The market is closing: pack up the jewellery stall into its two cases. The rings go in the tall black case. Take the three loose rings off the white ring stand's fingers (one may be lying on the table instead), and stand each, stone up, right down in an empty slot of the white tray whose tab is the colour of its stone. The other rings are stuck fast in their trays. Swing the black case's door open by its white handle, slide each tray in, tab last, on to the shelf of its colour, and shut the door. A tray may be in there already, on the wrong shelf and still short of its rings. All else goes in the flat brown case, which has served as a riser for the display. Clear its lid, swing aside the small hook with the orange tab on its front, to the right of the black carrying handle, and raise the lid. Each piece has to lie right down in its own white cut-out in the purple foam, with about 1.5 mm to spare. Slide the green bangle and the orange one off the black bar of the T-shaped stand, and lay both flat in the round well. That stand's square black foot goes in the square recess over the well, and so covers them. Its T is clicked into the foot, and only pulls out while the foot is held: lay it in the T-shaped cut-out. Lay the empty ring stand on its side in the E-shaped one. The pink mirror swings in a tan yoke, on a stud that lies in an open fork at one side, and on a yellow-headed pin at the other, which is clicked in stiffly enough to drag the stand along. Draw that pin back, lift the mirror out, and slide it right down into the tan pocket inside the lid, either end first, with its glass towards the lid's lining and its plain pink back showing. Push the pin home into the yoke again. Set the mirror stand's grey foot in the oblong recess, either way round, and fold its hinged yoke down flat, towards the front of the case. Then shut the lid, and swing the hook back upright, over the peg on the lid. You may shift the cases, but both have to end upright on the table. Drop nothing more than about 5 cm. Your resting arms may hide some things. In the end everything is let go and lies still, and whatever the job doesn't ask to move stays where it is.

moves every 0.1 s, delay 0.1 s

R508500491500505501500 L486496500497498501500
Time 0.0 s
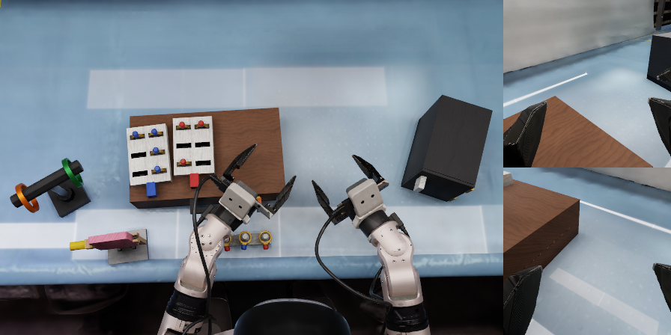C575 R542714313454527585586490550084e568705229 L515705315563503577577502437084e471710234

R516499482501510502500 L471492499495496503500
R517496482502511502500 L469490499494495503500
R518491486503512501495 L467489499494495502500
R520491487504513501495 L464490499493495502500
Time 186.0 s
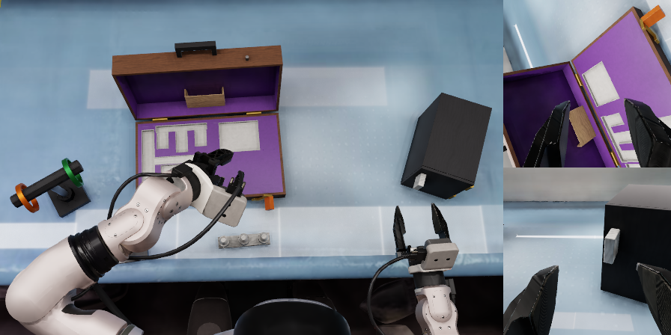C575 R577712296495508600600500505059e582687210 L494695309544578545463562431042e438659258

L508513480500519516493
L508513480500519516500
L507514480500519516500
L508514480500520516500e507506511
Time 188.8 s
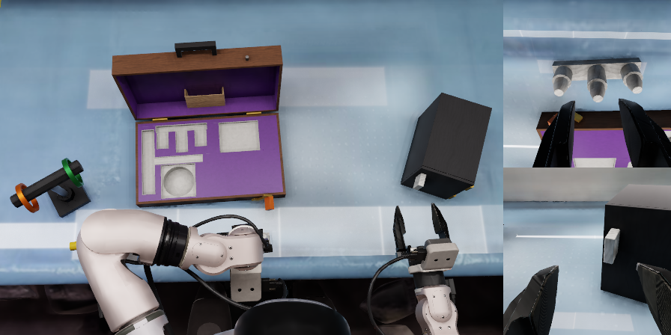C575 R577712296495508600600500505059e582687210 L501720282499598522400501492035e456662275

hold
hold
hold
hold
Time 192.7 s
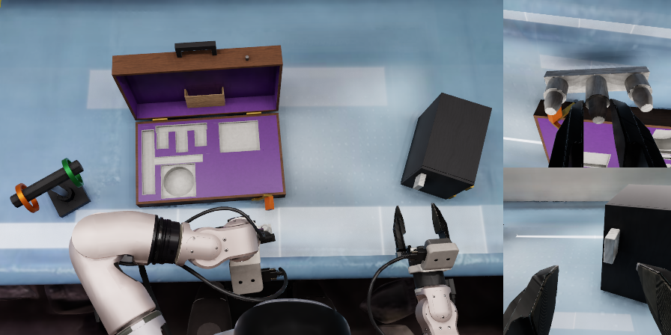C575 R577712296495508600600500505059e582687210 L501719286504597522402508482020e454661274

L503490509502487489490
L502490510502487488490
L502490510502487488490
L501490510502487488490
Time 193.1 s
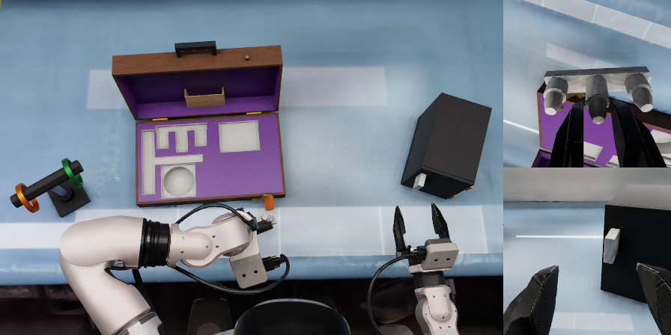C575 R577712296495508600600500505059e582687210 L501716289513596525408521468020e450662272

L501490511502487488490
L500490511502487488490
L501490511502487488490
L500491511502487488490
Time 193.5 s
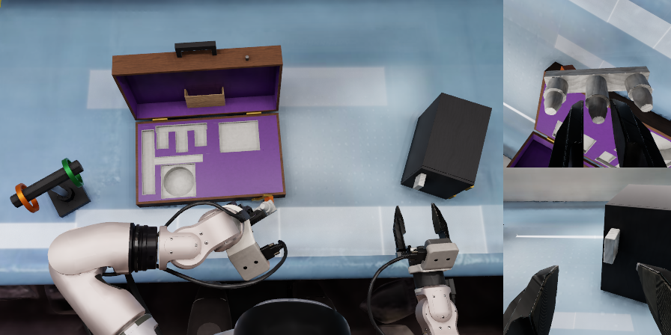C575 R577712296495508600600500505059e582687210 L501714292521594528417532454020e447662269

L500491511502487489490
L499491511503487489490
L500491511503487489490
L498492511503487488490
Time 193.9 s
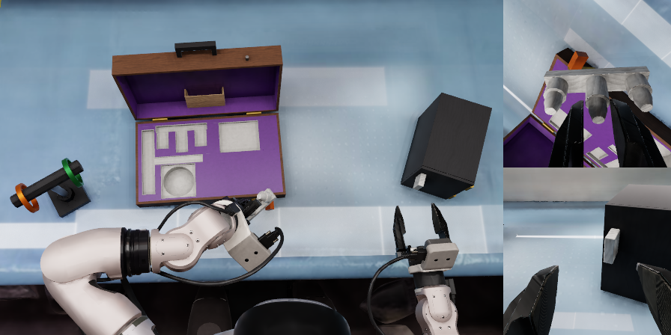C575 R577712296495508600600500505059e582687210 L501712294528590533430542443020e445664267

L499492512503487488490
L498492512503487489490
L499491512503487489490
L497491511503487489490
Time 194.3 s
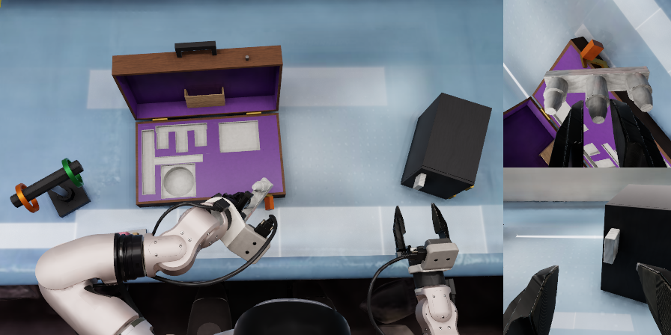C575 R577712296495508600600500505059e582687210 L501711297534586539446551434020e443666264

L496491512503487489490
L496492512503487489490
L496492512503487488490
L496492512503487488490
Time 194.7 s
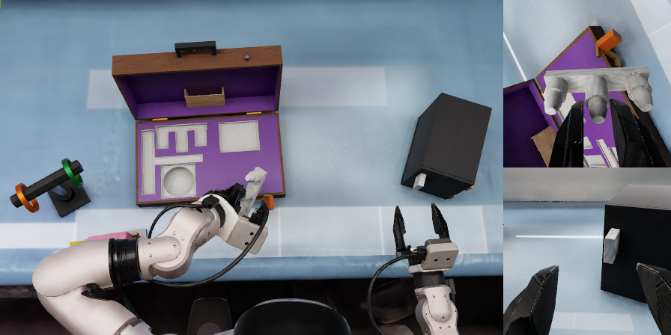C575 R577712296495508600600500505059e582687210 L499711301537581545464557427020e441668262

L495492513504487489490
L496492513504487489490
L495492512504486489490
L496492512504487488490
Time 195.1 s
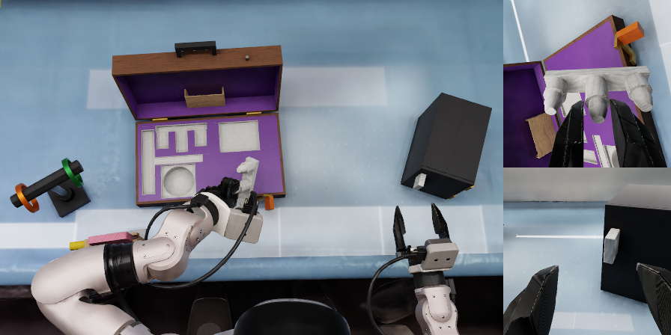C575 R577712296495508600600500505059e582687210 L497710304539576552483562423020e440671260

L495492512504487488490
L495492512504487488490
L494493513504487489490
L494493513504487489490
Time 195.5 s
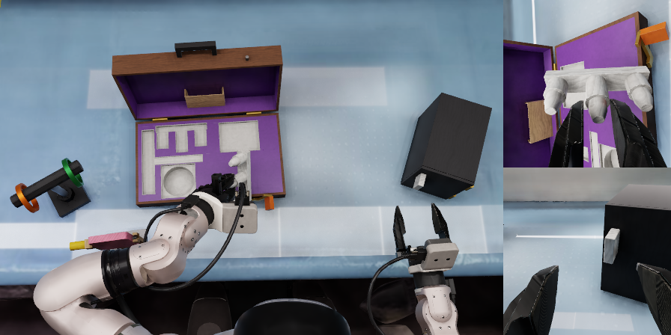C575 R577712296495508600600500505059e582687210 L496710307540570560504564423020e439676257

L493493513504487489490
L493493513503487489490
L492494513503487490490
L492494513504487490490
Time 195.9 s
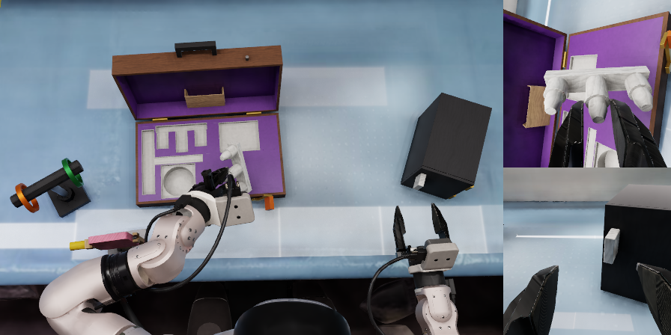C575 R577712296495508600600500505059e582687210 L494710310538564567523563426020e440680255

L491495512504487490490
L491495512504487489490
L491495512504487489490
L491495512504487489490
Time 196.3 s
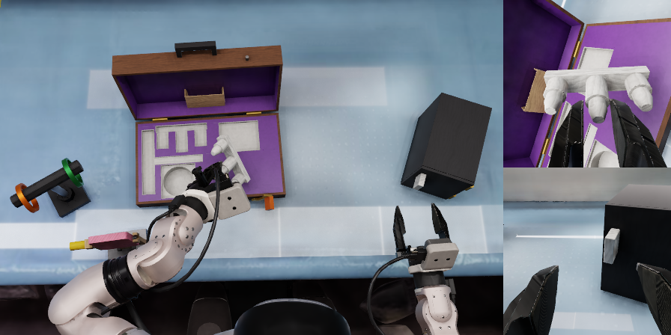C575 R577712296495508600600500505059e582687210 L491711313535559573542560432020e441686253

L490495512504487489490
L490496512504487489490
L490496512504487489490
L490496512504487489490
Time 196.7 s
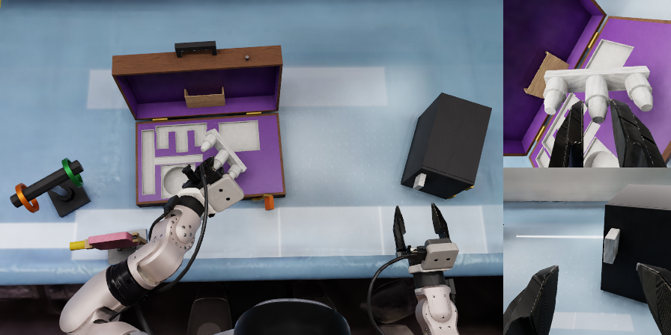C575 R577712296495508600600500505059e582687210 L488712316529554579559555441020e443691250

L489497512504487489490
L489497511504487489490
L489497511504487489490
L489498510504487489490
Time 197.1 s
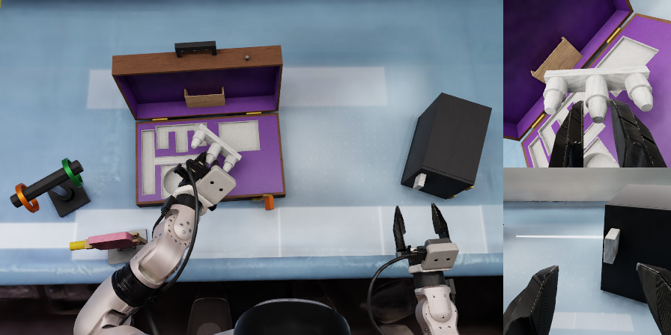C575 R577712296495508600600500505059e582687210 L484714320522548585576546454020e447696247

L489498510504488490490
L489499510504488490490
L489499510504488490490
L489500510503488489490
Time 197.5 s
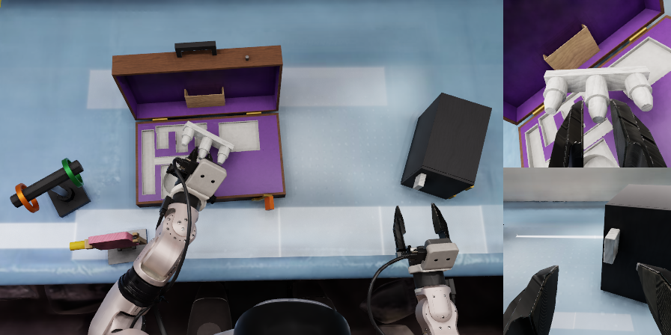C575 R577712296495508600600500505059e582687210 L481716323515545588586538466020e451700245

L489500510503488489490
L488500510504488489490
L488501509504488490490
L487502509504487489490
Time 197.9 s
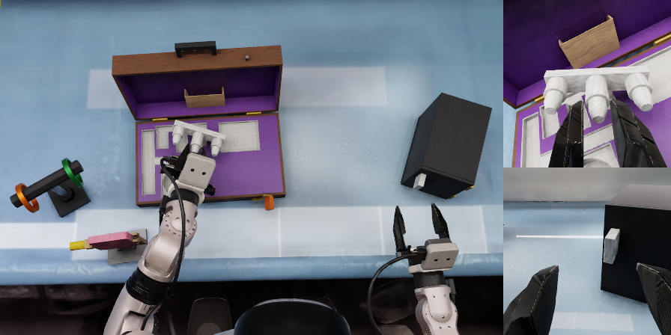C575 R577712296495508600600500505059e582687210 L477718326506543590594527481020e455703244

L488502509504487489490
L490500508503490491490
L491499506503492493490
L493499506503494494490
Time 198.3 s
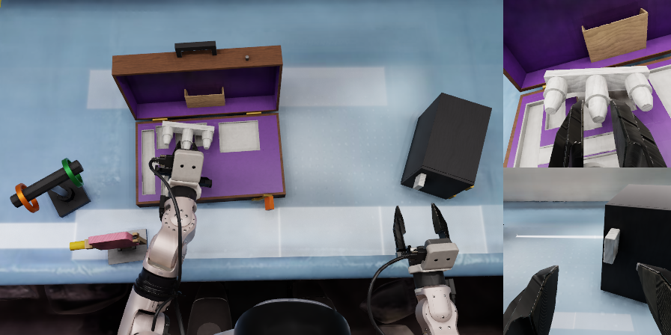C575 R577712296495508600600500505059e582687210 L473721328497542591598517495020e459706243

L496497506504495494490
L497497504503497496490
L498496504503497497490
L498497504503497496490
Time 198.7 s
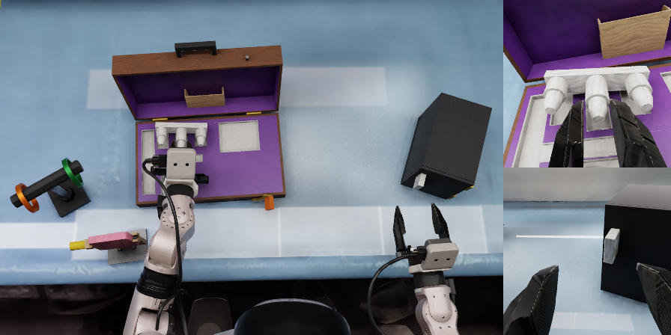C575 R577712296495508600600500505059e582687210 L470722329493541591599511502020e461706243

L498498505503496496490
L499495505504498497490
L502493504503500498490
L503492503503501499490
